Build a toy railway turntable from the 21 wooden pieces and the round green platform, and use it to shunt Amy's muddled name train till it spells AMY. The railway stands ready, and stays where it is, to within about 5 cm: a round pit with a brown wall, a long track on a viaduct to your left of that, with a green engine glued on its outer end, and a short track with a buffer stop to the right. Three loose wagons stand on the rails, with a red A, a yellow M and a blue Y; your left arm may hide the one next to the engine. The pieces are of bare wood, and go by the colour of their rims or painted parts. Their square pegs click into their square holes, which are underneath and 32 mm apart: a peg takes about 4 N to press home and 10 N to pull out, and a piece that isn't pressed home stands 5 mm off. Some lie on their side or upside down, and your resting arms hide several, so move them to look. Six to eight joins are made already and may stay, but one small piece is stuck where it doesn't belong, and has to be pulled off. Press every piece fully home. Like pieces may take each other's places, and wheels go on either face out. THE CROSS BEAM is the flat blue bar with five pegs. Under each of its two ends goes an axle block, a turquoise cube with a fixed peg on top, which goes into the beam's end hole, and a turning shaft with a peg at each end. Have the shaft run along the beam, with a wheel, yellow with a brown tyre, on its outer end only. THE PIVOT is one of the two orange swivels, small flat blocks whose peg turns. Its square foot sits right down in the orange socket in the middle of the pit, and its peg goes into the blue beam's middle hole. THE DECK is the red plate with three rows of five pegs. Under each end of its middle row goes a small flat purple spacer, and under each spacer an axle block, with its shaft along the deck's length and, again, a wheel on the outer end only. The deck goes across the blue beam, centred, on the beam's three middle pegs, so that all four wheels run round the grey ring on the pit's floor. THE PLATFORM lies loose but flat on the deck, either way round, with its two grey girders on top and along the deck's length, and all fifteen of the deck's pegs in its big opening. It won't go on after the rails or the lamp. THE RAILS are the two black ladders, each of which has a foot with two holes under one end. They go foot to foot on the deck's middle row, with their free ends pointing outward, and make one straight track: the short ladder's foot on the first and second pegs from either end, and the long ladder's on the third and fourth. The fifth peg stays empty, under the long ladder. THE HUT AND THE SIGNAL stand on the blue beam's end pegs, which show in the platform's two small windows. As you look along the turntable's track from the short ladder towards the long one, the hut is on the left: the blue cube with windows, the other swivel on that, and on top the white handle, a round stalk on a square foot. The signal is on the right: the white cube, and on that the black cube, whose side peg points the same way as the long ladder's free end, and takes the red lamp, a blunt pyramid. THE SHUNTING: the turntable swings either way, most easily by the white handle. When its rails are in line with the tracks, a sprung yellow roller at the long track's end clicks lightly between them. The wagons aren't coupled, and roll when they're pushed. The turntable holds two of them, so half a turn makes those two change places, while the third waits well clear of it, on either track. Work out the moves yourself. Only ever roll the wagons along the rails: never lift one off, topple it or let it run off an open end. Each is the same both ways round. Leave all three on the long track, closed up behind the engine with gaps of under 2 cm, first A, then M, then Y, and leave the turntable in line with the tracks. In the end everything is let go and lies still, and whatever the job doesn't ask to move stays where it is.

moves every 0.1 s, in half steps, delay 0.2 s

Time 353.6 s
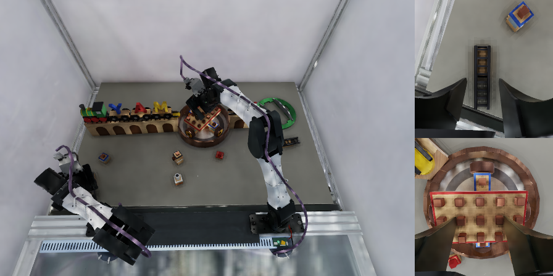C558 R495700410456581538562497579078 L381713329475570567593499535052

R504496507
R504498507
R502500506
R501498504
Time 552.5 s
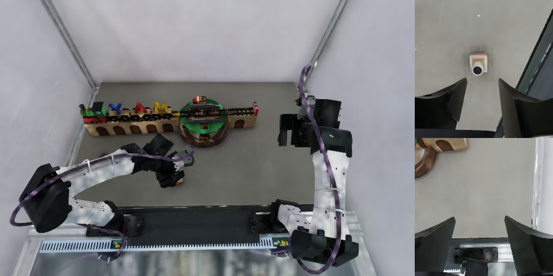C558 R575663351500573568600499502083 L469712334550586511530495405051

L494512514508494506500
L493512513508494506500
L495510512508494506500
L496508508506496505500
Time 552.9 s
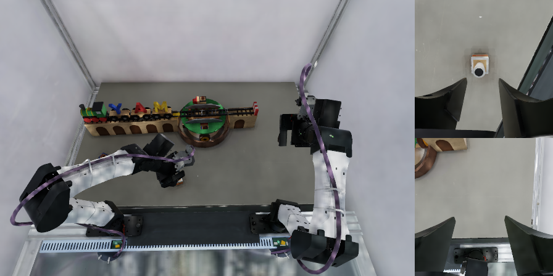C558 R575663351500573568600499502083 L469713335549586513531497405051

L497504505
L499502503
hold
hold
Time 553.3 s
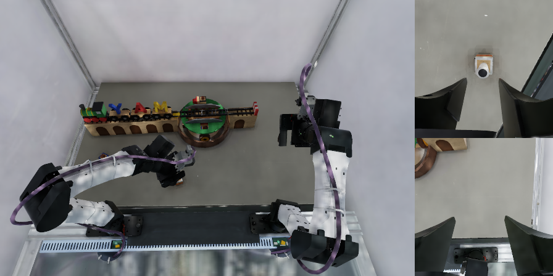C558 R575663351500573568600499502083 L469714336548586517533500406051

hold
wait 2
L514512506499500498500
L525520513501498496500
L528522514
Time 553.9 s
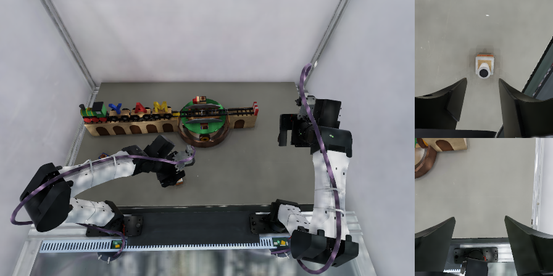C558 R575663351500573568600499502083 L469714336547587517533500406051

L528522514503498495500
L525518513505500494500
L523518514505500496500
L516514510
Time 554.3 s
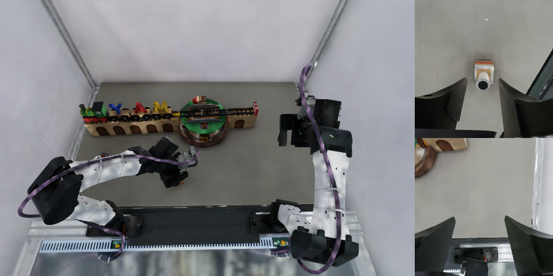C558 R575663351500573568600499502083 L472719337548587516533499406051

L511510509
L508510506502498499500
L506512505
L505516503498500501500
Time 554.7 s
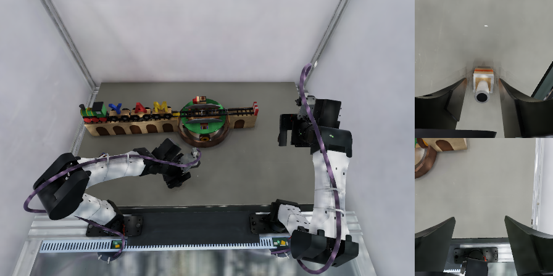C558 R575663351500573568600499502083 L474721337548586516533499406051

L504514501
L505508503
L505502503
L505498503
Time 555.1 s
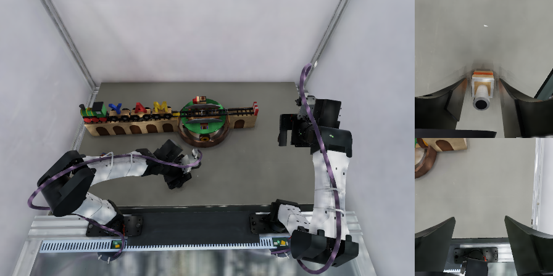C558 R575663351500573568600499502083 L474724337547587515533499406051

L505498503
L503498501
hold
hold
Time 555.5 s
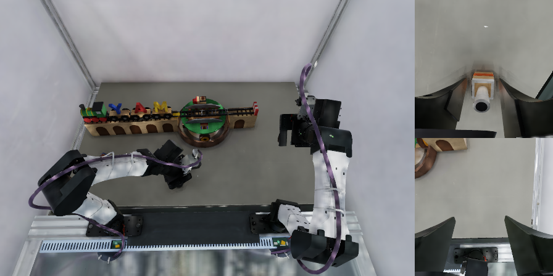C558 R575663351500573568600499502083 L474724338547587516533499406051

hold
L502500499500500500466
L502498499500500500466
L500500500500500500460
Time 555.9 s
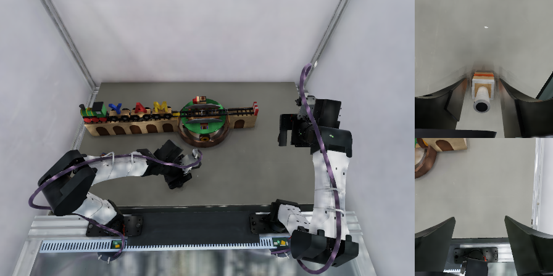C558 R575663351500573568600499502083 L474724338547587516533499406043

L500500500500500500469
L500498500500500500469
L500500500500500500469
hold
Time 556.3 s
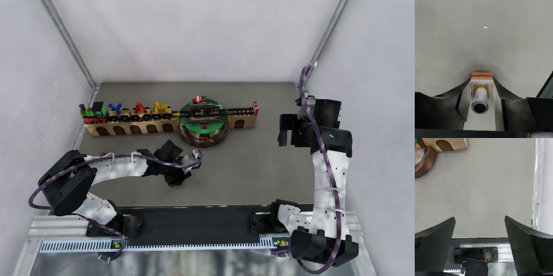C558 R575663351500573568600499502083 L474724337547587516533499406032

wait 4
L492486494497498505490
L486472488494498508490
L473456502492482509490
L465440521494466508490
L437430561496432508490
L408430589495404510490
L378438601495384512490
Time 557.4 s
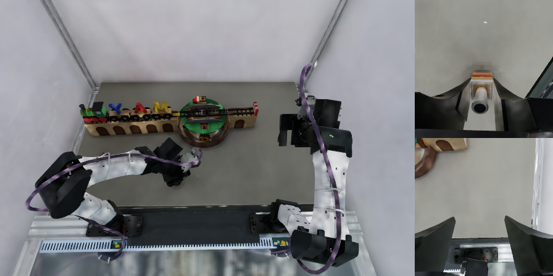C558 R575663351500573568600499502083 L472718338544588517542496409032

L366442596495380510490
L360448581496380508490
L355450572498380507490
L350452563502380506490
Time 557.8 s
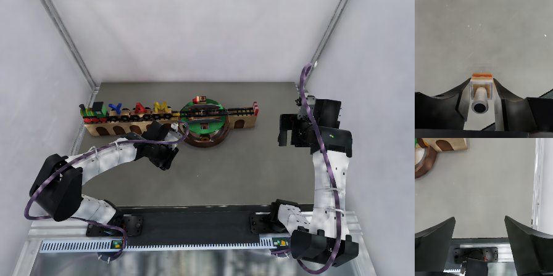C558 R575663351500573568600499502083 L455711354526590534584496446032

L348456556504380505490
L341462547506380505490
L338464540508380506490
L333470529511380507490
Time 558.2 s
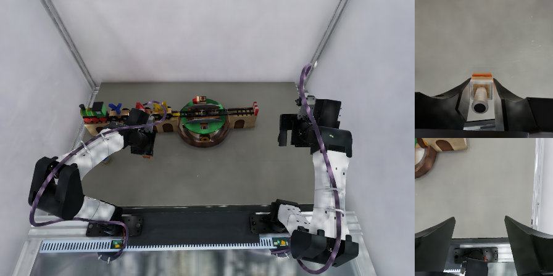C558 R575663351500573568600499502083 L433707363503591542600497501032

L331476517513380507490
L327486501513382508490
L326492491512382511490
L344496483510398512490
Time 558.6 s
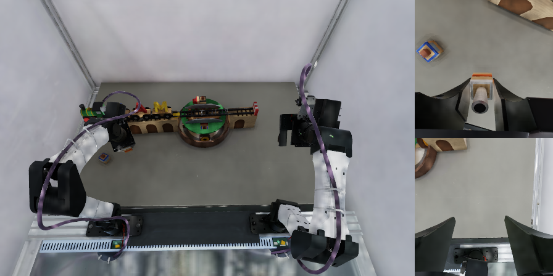C558 R575663351500573568600499502083 L410705367478589541583495555032

L361500478508412512490
L405502485507446510490
L439506494505472511490
L465516496500488508490
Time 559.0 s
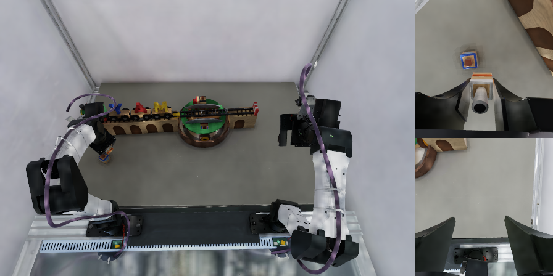C558 R575663351500573568600499502083 L390706363460587530551494586032

L473526487496494508490
L475520487494494508490
L477512488496494508490
L477500493498494507490
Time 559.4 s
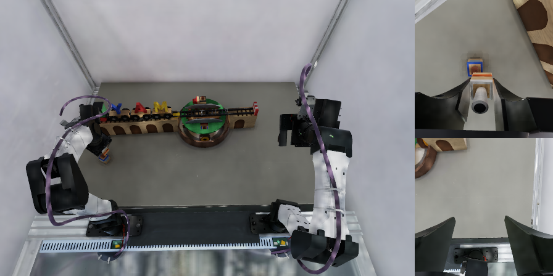C558 R575663351500573568600499502083 L389709363459587529549494587032

L477500494498496507490
L479500492496496508490
L479500492496496508490
L481500491496496508490
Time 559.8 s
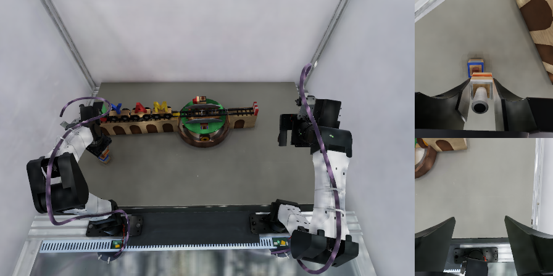C558 R575663351500573568600499502083 L388709363459586529548493587032

L485500492498498507490
L490500495
L497500497
hold
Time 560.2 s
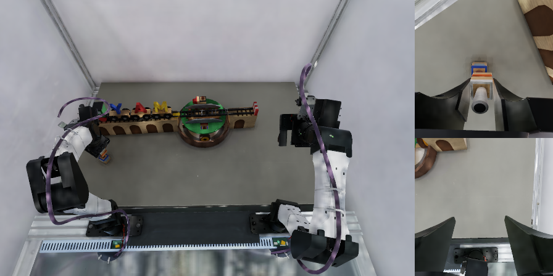C558 R575663351500573568600499502083 L386710362456586527546496588032

hold
hold
hold
hold
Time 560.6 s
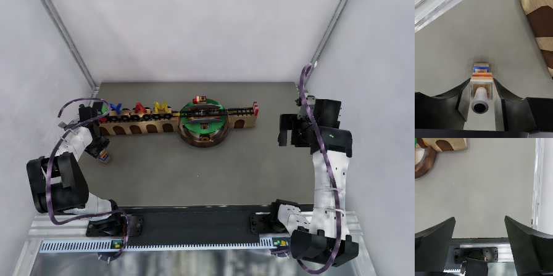C558 R575663351500573568600499502083 L385710362455585527547497588032

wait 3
L498500501
L494502500498500501490
L494502500
L494502500
L494502500
L494502502
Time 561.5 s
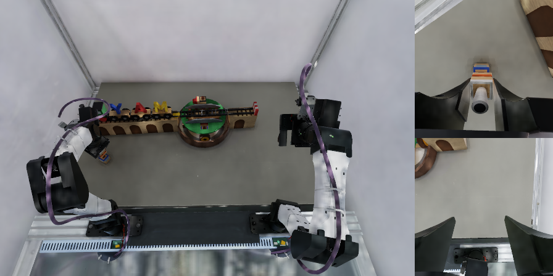C558 R575663351500573568600499502083 L385710362455585527547497588032

L496502501
L496502501
L496502501
L496502501
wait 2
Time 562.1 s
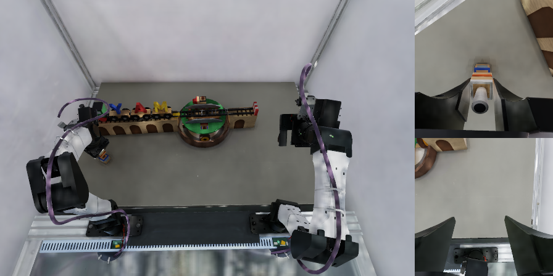C558 R575663351500573568600499502083 L385710362455585527547497588032

L499498504
L499496504
L499496504
L499496504
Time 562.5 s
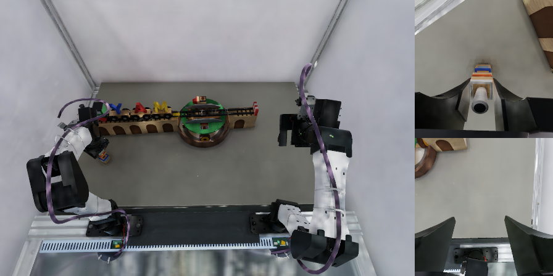C558 R575663351500573568600499502083 L385710362455586526547498588032

L499496504
L501498504
L504500505
L505502503
L505502503
L504508501497500499490
L504514499493500498490
L503520497493500498490
L505520496491500499490
L506516494493500498490
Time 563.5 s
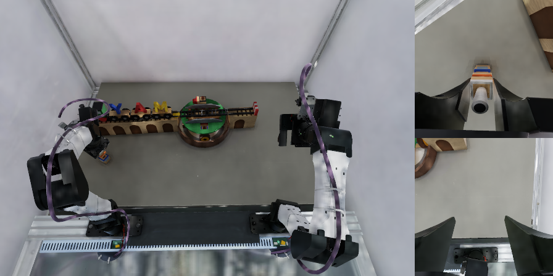C558 R575663351500573568600499502083 L384712362456586524547499588032

L508514491
L507512489
L509514489
L510516484494500495490
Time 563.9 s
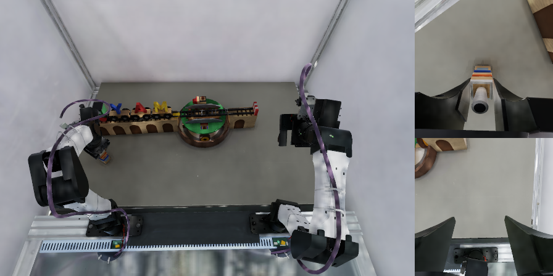C558 R575663351500573568600499502083 L384713362456587523547500588032

L511520482492500496490
L512522479490500495490
L514524479490500495490
L508516487495500497490
L503508497500500500490
L503508497
L505510496
L505510496
L505510496
L505510496
L505510496
L505510494
L505510490
L505510490
L505510490
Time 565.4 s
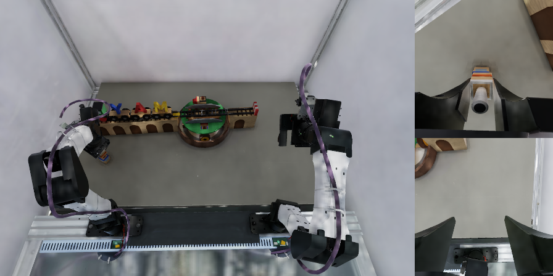C558 R575663351500573568600499502083 L384713363455586525547499588032

L505510490
L505510490
L505510490
L501488497504500501490
L497468505511500503490
L499470504511500503490
L498470507509500501490
L501478502507500502490
L503488497
L505490494503500501490
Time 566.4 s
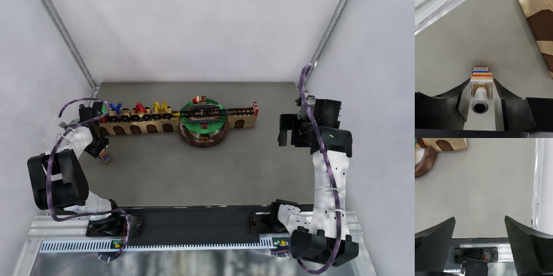C558 R575663351500573568600499502083 L384711363455585527547497588032

L506490494
L506484500
L505484503
L505482503
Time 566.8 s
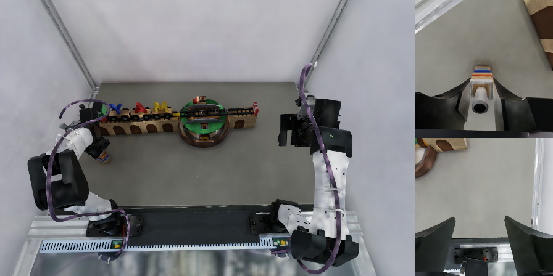C558 R575663351500573568600499502083 L385713362455585526547498588032

L503482503
L503482501
L503484501
L503490501
L502496499
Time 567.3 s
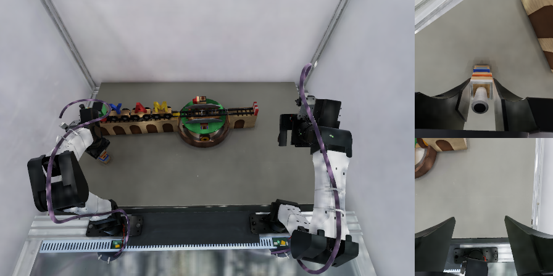C558 R575663351500573568600499502083 L385711362454584528548497588032

hold
hold
hold
hold
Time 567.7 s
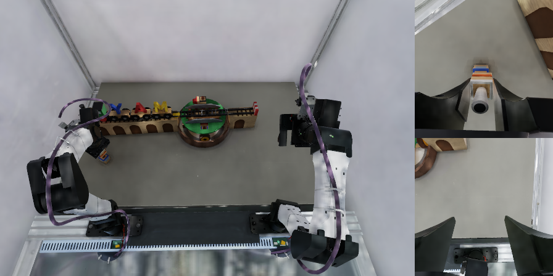C558 R575663351500573568600499502083 L385710362454584528547496588032

hold
hold
L499498504
L498498501
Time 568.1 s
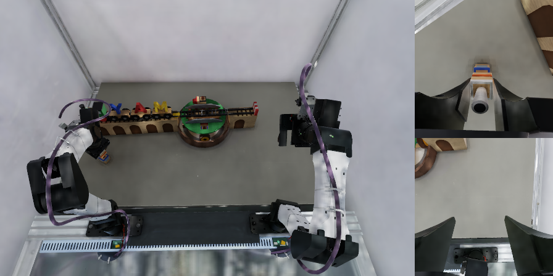C558 R575663351500573568600499502083 L385710362454584528547497588032

L499498496503502501490
L499500496
L499500496
L500508494498502501490
L500516494496502499490
L501522491494502500490
L501528489491502499490
L502532487491502499490
L503532484491502497490
L503528484491502499490
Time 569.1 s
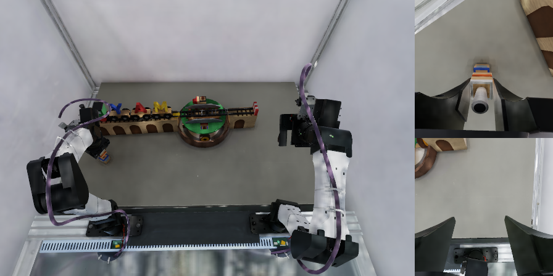C558 R575663351500573568600499502083 L385711362454585527547497588032

L504526486493502498490
L505530482491502497490
L508532479488502495490
L508532479488502495490
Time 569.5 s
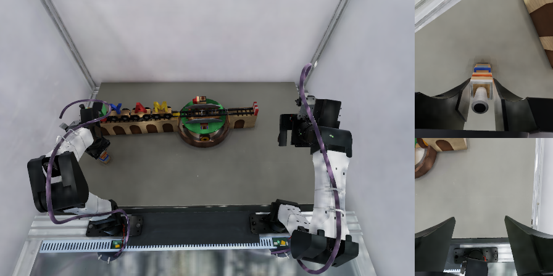C558 R575663351500573568600499502083 L385712361455585526547498588032

L509532476488502495490
L505522488495502497490
L499512498501502502490
L498510501
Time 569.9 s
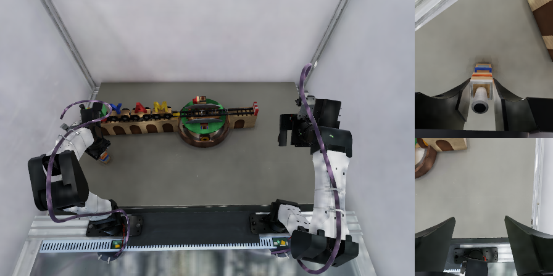C558 R575663351500573568600499502083 L385713361455586525547499588032

L497510499
L499510498
L499512498
L499512498
L499512498
L499510498
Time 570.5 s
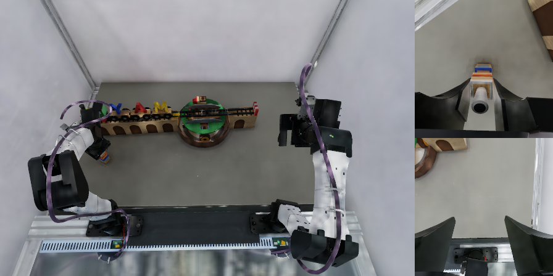C558 R575663351500573568600499502083 L385713361455585525547499588032

L499508498
L503506495
L501504497
hold
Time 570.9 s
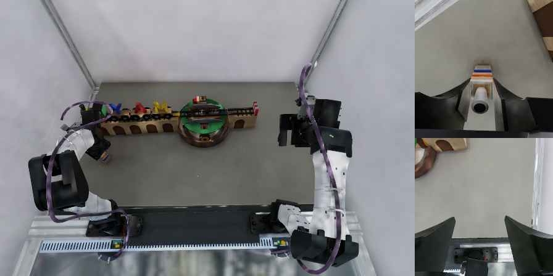C558 R575663351500573568600499502083 L385714361454585526547499588032

hold
hold
L507520487491498490490
L513542473483496484490
